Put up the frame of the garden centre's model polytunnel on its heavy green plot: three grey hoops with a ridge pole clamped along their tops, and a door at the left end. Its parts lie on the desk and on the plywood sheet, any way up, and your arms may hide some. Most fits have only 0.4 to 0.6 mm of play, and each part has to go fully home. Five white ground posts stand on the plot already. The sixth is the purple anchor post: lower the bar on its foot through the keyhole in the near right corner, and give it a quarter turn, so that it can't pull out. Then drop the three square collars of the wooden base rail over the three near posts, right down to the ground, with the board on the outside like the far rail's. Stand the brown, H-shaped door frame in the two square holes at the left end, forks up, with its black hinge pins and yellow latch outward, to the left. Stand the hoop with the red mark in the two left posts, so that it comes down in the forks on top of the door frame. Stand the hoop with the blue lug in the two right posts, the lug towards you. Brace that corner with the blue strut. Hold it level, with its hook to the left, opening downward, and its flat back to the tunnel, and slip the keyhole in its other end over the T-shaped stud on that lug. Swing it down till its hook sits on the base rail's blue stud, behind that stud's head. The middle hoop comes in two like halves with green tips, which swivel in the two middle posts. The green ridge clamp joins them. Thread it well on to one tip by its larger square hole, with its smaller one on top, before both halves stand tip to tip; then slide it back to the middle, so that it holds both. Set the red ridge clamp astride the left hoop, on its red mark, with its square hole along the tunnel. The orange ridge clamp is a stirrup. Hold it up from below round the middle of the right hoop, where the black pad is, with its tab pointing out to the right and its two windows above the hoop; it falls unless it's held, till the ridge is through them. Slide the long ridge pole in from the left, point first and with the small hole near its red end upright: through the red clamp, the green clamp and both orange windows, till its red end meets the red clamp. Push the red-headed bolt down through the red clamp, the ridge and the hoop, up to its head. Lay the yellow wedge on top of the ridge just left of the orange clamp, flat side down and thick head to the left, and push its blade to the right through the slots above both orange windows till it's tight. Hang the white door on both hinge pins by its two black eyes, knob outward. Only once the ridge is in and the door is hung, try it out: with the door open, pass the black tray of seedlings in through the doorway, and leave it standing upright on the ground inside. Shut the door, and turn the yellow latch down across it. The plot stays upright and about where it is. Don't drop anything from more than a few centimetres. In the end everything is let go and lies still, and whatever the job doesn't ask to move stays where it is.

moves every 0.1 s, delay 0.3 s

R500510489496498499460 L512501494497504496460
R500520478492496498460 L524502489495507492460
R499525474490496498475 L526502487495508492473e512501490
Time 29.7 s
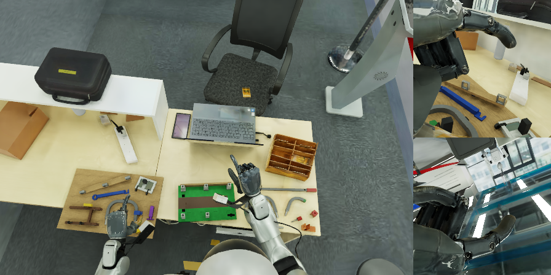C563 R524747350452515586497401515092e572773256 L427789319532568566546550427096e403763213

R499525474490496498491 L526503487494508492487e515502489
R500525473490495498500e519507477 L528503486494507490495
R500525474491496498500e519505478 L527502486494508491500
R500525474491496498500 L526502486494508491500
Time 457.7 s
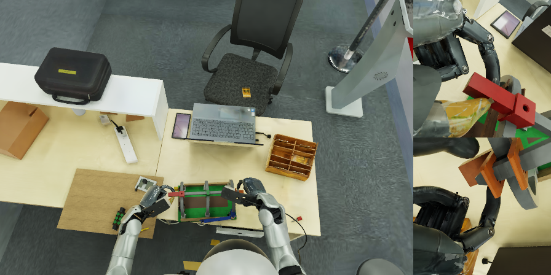C563 R536794336462592502495496600029e573775252 L466788333586550509508503400015e419773240

L500500500500500500521
L500500500500500500521
L500500500500500500513
hold
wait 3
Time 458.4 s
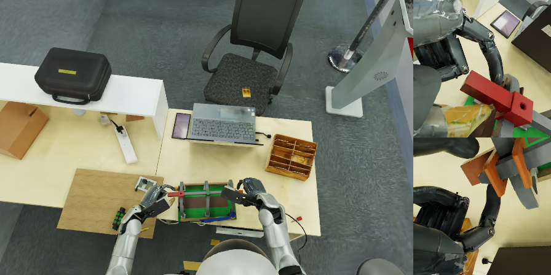C563 R536794336462592502495496600029e573775252 L467788333586550509508503400027e419773240

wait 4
R505487500 L489493499
R510475500 L478487498
R518475499502499497500 L471485495499501499511
R524484495503497494500 L471486492498503497511
R530499492504496490500e519503493 L474488489497505494506
R531509489504495488500e524504488 L477489487495507492500
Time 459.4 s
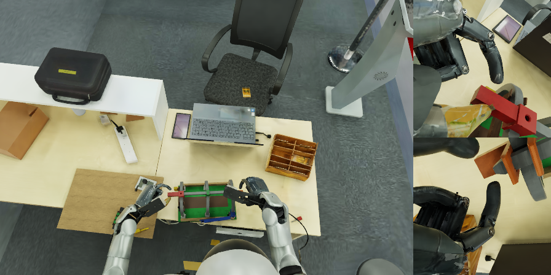C563 R539788335463593501495497600029e574775252 L461785333587549508508503400029e416772240

R523512489502495490500 L482493489496505493500
R524512490503495489500 L482493490496505493500
R528514489504494488500 L480491487494507491500
R524512490502495490500 L482492490496506493500
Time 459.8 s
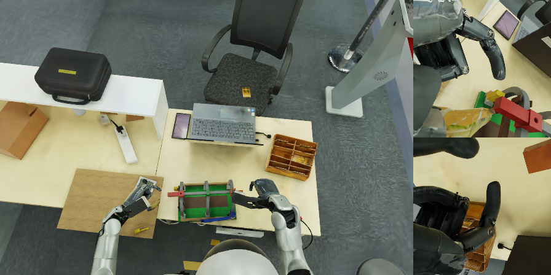C563 R550788332475597504487493599029e582775250 L451779329591540500501497400035e409770238

R524512489502496490500 L483493490496506493500
R527513488504494488500 L480491488495507491500
R524513489502495489500 L482492491496505493500
R524512490502495489500 L482492491496505493500
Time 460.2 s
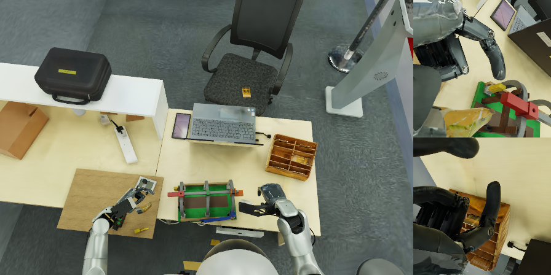C563 R560793328490599507479491597029e594775246 L445775324595529489491491401035e403768238

R527513489504494488500 L480489488495507491500
R524512489503495490500 L483491491496505493500
R523512488502495490500 L483491491497505493500
R527513488503494488500 L480489488496507491500
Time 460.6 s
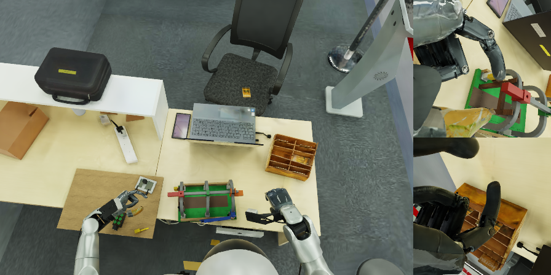C563 R570798324506599511470491595029e605773241 L437772319597515479481486403035e398765239

R523512489502495490500 L483491491496505493500
R523513489502495490500 L491495497498502497500
R527515488503494488500 L497499499e491494500
R524513489502495490500 Le492494500
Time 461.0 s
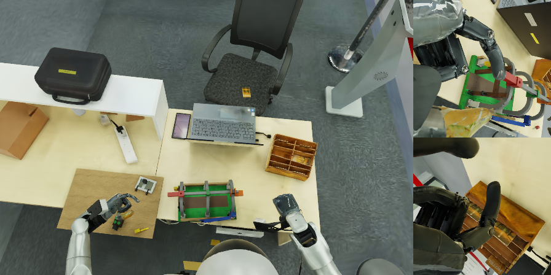C563 R581803319520597517462492592029e615768235 L430768315595502470471483406035e394762240

R523513488502495490500e524481495
R525513488502495489500e526478497
R525512489502495489500
R519511496502497493500
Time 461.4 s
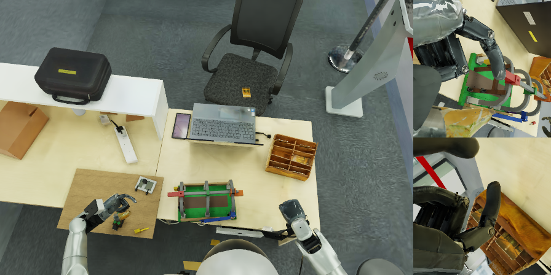C563 R590808315532592523454494589029e623764231 L429767314595500469469483406035e391761240

R514513497500498496500
R511511499500498497500e508491506
R509509499e509490508
R508505502501499497500
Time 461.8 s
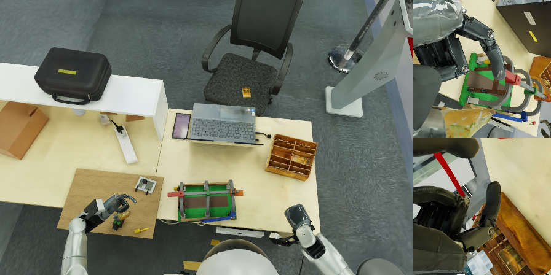C563 R599813312542587527449498586029e630758230 L429767314595500469469483406035e391760240

R506504502
R504503501
R504503501501499499500
R504504501e505493507
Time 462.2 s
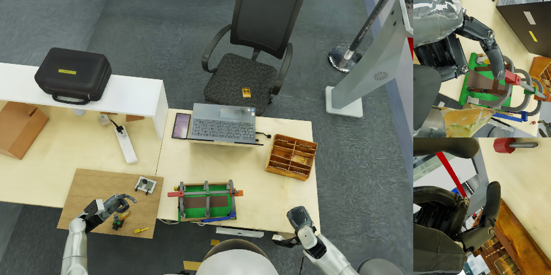C563 R602817312545585528447500585029e632755232 L429767314595500469469483406035e391760240

R504504500e506493508
R505501502501499498500 Le496497500
R502500501 Le496497500
hold
